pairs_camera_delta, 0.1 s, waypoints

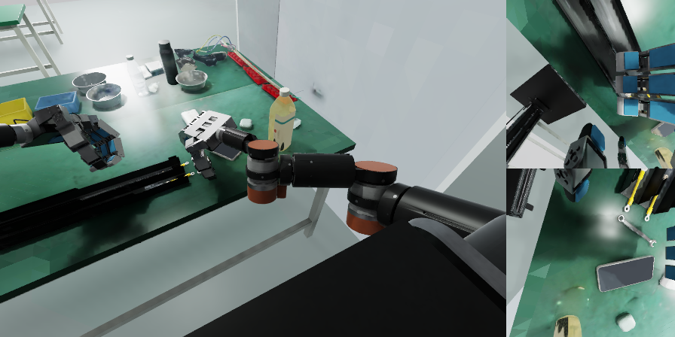R -136 -20 759, 27 66 70, 21 67 -71, 142, tips -102 -34 149, -164 -201 127, -135 -219 125, -105 -237 123. L -374 -12 613, 42 89 20, -17 -14 98, 32, tips -100 66 135, -97 112 133, -69 124 130, -41 137 124. Base. Head -26 47. Camera 616, 0 -68 -73

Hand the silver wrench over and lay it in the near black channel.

R: position x=+5 y=+24 z=+30 rotation rx=+0.4 ry=-0.3 rz=-0.4 grip=-1 thumb thumb_x=+0 thumb_y=+0 thumb_z=+0 index index_x=+0 index_y=+0 index_z=+0 middle middle_x=+0 middle_y=+0 middle_z=+0 | L: position x=+0 y=+0 z=+0 grip=+2 thumb thumb_x=+0 thumb_y=+1 thumb_z=-1 index index_x=+1 index_y=-1 index_z=-1 middle middle_x=+1 middle_y=-1 middle_z=-1 | base forward=+0 left=+0 turn_left=+0.0
